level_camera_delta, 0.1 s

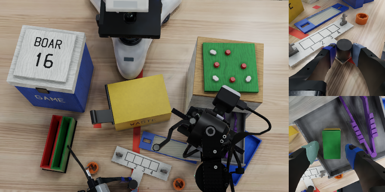R 141 800 194, 15 96 25, 84 1 -54, 42. L -30 880 80, 87 24 43, 44 0 -90, 23. Camera 903, 0 94 33, 100 0 0

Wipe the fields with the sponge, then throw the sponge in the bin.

R501507499500500499501 L499501498499500500477
